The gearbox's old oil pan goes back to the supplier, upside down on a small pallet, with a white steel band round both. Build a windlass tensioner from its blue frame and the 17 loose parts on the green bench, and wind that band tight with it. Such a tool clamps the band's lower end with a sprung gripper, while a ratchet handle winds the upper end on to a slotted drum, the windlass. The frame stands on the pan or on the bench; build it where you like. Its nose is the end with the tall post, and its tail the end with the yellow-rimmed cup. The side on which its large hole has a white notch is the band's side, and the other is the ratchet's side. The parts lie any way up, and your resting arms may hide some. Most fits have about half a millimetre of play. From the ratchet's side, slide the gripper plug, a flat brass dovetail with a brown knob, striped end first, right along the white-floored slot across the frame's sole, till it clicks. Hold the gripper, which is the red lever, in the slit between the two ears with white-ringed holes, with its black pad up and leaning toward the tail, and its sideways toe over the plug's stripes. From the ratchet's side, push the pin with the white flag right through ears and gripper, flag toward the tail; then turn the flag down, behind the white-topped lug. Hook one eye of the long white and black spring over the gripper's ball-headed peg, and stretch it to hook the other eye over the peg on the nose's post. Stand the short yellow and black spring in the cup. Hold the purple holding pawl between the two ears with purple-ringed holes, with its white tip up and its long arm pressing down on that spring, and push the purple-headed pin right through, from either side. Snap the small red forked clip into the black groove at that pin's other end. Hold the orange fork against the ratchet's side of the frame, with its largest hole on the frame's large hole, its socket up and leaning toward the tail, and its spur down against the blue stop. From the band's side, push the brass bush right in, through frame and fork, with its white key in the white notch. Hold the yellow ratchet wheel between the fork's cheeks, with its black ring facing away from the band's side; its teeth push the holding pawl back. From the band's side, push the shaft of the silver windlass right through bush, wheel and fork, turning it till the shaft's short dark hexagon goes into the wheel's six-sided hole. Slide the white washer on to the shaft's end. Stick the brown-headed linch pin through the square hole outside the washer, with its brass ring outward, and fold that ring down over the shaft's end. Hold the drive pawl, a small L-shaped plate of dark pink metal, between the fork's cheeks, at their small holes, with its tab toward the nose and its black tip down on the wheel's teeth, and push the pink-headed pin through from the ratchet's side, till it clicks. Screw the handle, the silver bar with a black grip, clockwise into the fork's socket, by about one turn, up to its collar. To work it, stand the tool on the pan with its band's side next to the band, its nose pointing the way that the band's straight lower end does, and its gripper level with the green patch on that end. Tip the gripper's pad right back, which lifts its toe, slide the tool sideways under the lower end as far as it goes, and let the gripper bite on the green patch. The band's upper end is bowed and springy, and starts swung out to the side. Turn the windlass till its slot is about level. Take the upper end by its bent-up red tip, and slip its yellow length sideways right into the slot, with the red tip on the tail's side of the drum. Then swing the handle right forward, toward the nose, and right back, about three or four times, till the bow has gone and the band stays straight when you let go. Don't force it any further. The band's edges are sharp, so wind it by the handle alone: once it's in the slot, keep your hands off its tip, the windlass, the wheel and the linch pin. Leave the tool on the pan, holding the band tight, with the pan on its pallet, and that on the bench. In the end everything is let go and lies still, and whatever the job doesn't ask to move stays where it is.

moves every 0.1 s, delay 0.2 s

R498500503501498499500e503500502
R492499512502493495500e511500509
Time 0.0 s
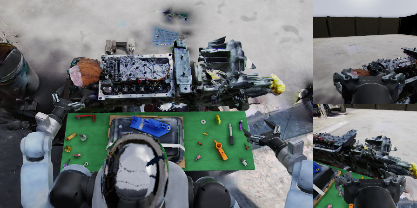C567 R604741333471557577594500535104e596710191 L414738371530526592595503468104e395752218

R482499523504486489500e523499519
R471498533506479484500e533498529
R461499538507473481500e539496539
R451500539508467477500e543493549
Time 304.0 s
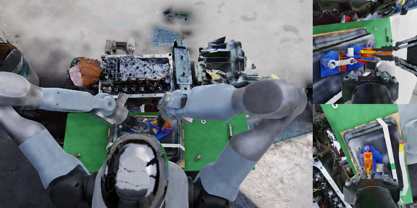C567 R502770340475596509468501405011e574628309 L499775326566572478569431478030e386658325

L500499501502500504490
L500499501502500505490
L500499501502500505490
L501499501502500503490e500500500
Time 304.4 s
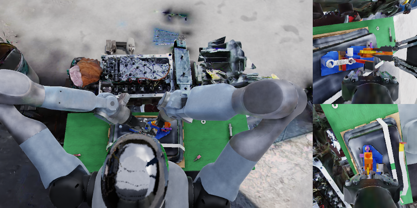C567 R502770340475596509468501405011e574628309 L499775326561576479573436477030e388656326

Le496504499
hold
hold
hold
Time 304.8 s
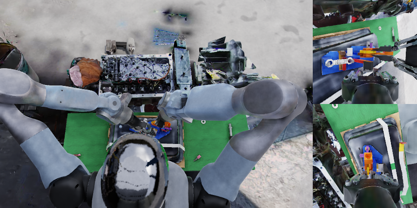C567 R502770340475596509468501405011e575627308 L499775326559579480575438476030e389655326

R503491499
R505482499
R514471499502503501500
R523465500505506502500
R536465500507510504526e537488436
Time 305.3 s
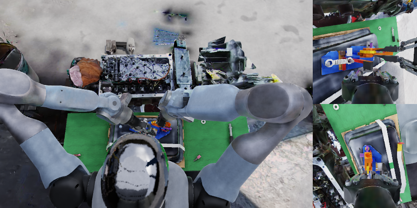C567 R504764340474596510467501406011e579625300 L499775326559579480575438476030e389655326

R544469499508513506526e543496427
R543481499508513507519
R538492499507511506505
R536498498506510506500
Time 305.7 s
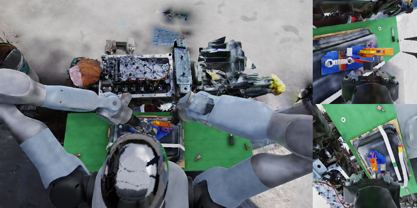C567 R520751342470592525452508413035e594624278 L499775326559579481575438476030e389655326

R521498499504506504500
R519505499503506504500e514512477
R528510502505507505500e517517472
R534513500505509506500
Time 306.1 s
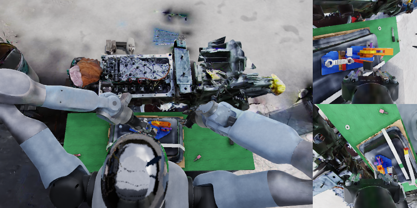C567 R531751342467588535443511419036e606631262 L499775326559578481575438476030e389655326

R520508499503506504500
R518512500502505504500
R524518502504506505500
R531523502504509506500
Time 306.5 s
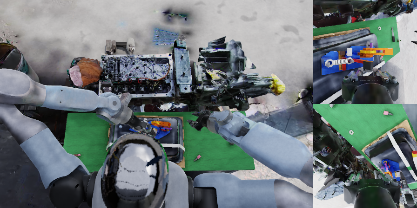C567 R541756343465583543436512424036e611637254 L499775326559578481575438476030e389655326

R520514502502506504500
R518517502502505504500
R521522505504505505500
R527530503503507506500
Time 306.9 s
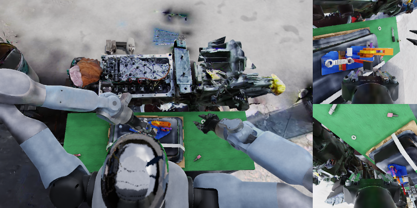C567 R549762344462578550429511430036e614641252 L499775326559578481575438476030e389655326

R518520501502505503500
R517522501501505503500
R517526504503505504500
R523534503503506505500
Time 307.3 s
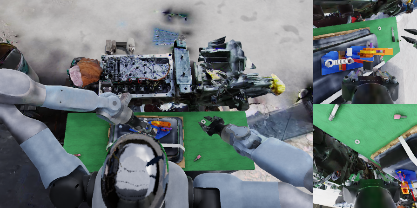C567 R556771346461573556424509435036e618648253 L499775326559578481575438476030e389655326

R515522501501504503500
R515524502501504503500
R515528505503504504500
R520537503502505505500
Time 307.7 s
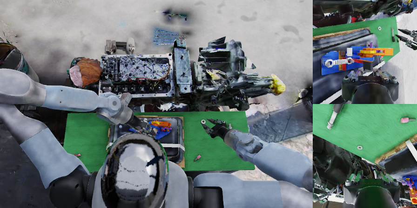C567 R562780348460568561420507440036e623657255 L499775326559578481575438476030e389655326

R514523502501504502500
R513524502501504502500
R511526504502503503500
R513529502501503503500
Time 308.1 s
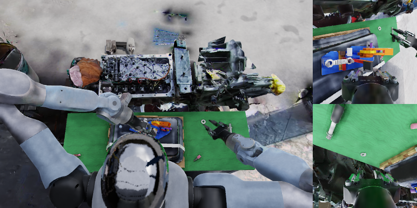C567 R567791349460564565417505444036e627669255 L499775326559578481575438476030e389655326

R511523503501503503500
R508515501501502502500
R505513501
R502512502
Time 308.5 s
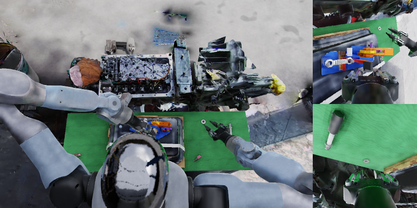C567 R570799350459561568415502447036e629679254 L499775326559578481575438476030e389655326

R500512502
R501510502500501500500
R501508502
R502507501
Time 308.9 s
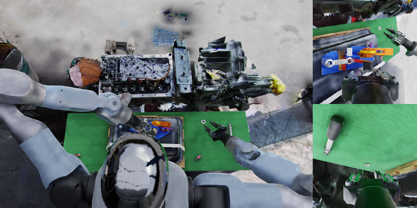C567 R570803351459561568415502448036e629684253 L499775326559578481575438476030e389655326

R502506502
R501507501
R501507501
R501505501
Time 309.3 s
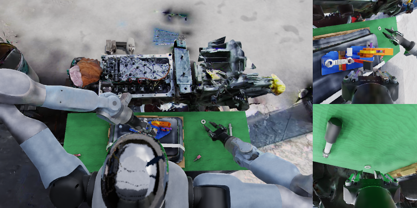C567 R570806352460561568415502448036e629687253 L499775326559578481575438476030e389655326

R501503501
hold
hold
hold
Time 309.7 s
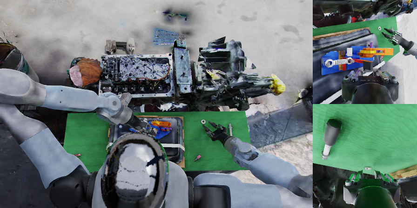C567 R570807352460561568414502448036e629689252 L499775326559578481575438476030e389655326

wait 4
R499501502500500501500
R498502503
R499502504
R499501503
R499502503
R498503504
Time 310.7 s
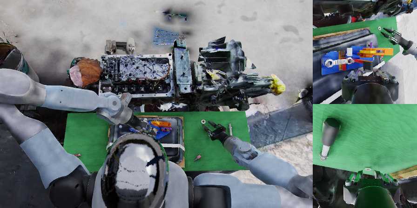C567 R569808353459561568414501448036e629691252 L499775326559578481575438476030e389655326

R498503504
R499501504
R499502503
R499503504
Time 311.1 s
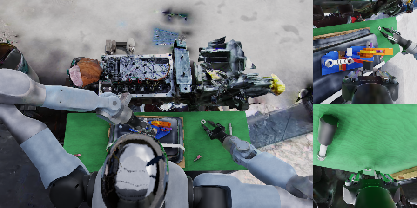C567 R569809355459561568414501448036e629694252 L499775326559578481575438476030e389655326

R499502503
R499501502
R499502502
R499503502
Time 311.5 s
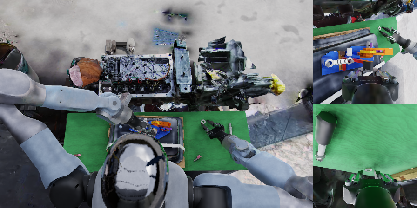C567 R568809356459561568415501448036e629696251 L499775326559578481575438476030e389655326

R500502502
R500501502
R499502502
hold
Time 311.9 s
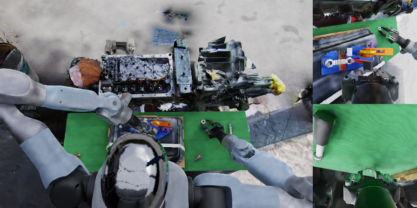C567 R568810356459561568414501448036e629698251 L499775326559578481575438476030e389655326

hold
R500500500
hold
hold
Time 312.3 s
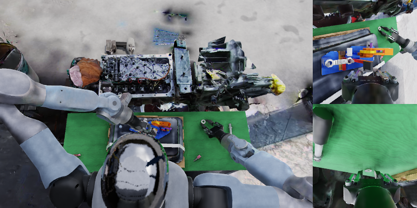C567 R567811357459561568415501448036e629698251 L499775326559578481575438476030e389655326

hold
R500500500500500500464
R500500500500500500464
R500500500500500500475
R500500500500500500477
R500500500500500500477
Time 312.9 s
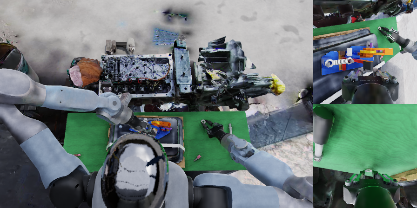C567 R567811357459561568415501448024e629697251 L499775326559578481575438476030e389655326

R500500500500500500477
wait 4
R500492500
R500483500
R499469500498500500490
R497459499495501500490
R494450500492502498490
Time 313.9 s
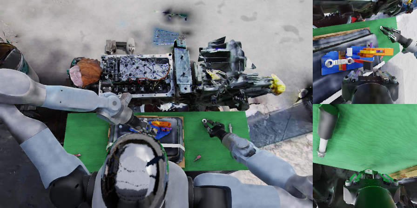C567 R569805357460562568414500449024e629690252 L499775326559578481575438476030e389655326

R491446499489502498490
R487444499487504498490
R486445499486506498490
R482449498486507498490e490468498
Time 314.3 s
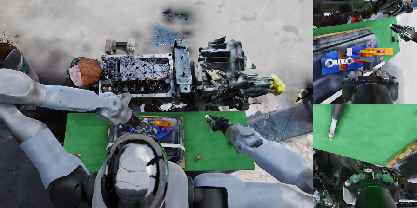C567 R569786356467574558411495455024e627670253 L499775326559578481575438476030e389655326

R483454498487508498490e493479502
R480462496486509499490
R479468496487510499490
R477474497487510500490e485464533
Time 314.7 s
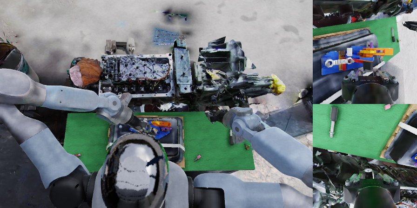C567 R563768354476587544405489471024e623657255 L499775326559578481575438476030e389655326

R476479496487510500490e470437542
R480485498487511498490
R478489498486511500490
R477493499486511500490
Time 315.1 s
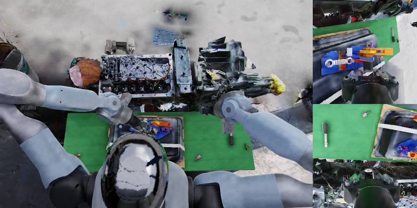C567 R553758351482594529402485490024e614644267 L499775326559578481575438476030e389655326

R476496500486511500490e458465541
R474500500486510501490
R473502502485510501490
R472506502484509501490
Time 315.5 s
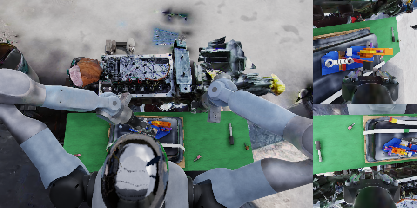C567 R542756349484598511402483509024e598630283 L499775326559578481575438476030e389655326

R470508503484508501490
R469511503484507501490
R468512504483506501490e476518547
R469514505483504501490e483528549
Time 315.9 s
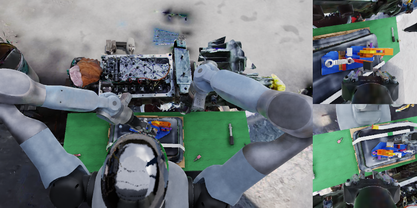C567 R529759348482598489404485525024e583627301 L499775326559578481575438476030e389655326

R467516507483503502490
R479511506490501501490
R480512507490500500490e494531530
R474512505486500501490e493542536
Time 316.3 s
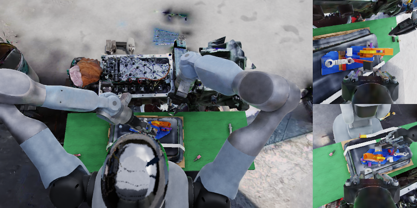C567 R518764349480593469406491532024e573636318 L499775326559578481575438476030e389655326

R476512505489501502490
R482511507491500501490
R483510506491498500490e492536523
R483512506491498500490e497541522
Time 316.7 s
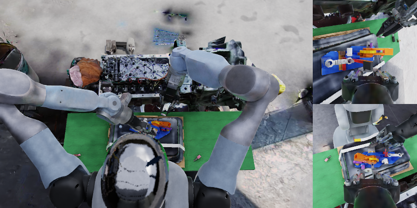C567 R510767350480586454406495533024e569648328 L499775326559578481575438476030e389655326

R483508505493500501490
R490505504496500500490
R496505500e510521505
R501507497e518523502
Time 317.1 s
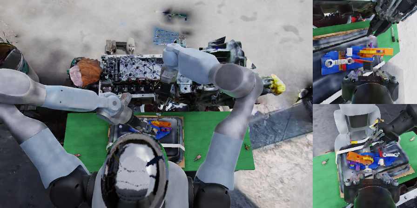C567 R504770351482581445405499531024e567660335 L499775326559578481575438476030e389655326

R500507494498501501490
R499505493
R500505495
R501505495499499500490e509513501
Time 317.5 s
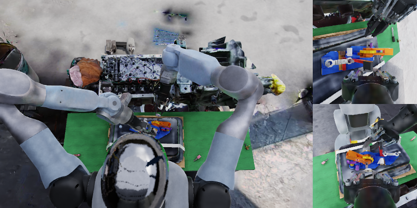C567 R505772350481581444405500531024e571665336 L499775326559578481575438476030e389655326

R502505494e510515501
R499504494498500501490
R499502496
R499502498
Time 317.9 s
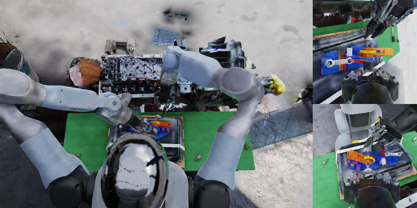C567 R506774349482580443405500530024e573668336 L499775326559578481575438476030e389655326

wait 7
R500500498
R499500497
R499500496
R500500496
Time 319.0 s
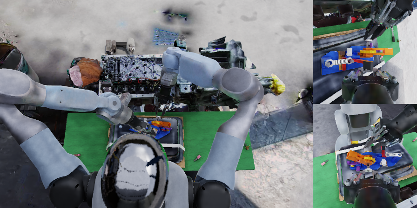C567 R505775348481580442405500530024e573669336 L499775326559578481575438476030e389655326

R500499497
R500499497e506503498
R500500497e507504498
R499501495
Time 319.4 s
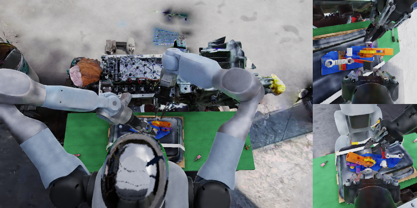C567 R505774347482580443405500530024e573669336 L499775326559578481575438476030e389655326

R498500494
R498500494
R499500495
R499500496
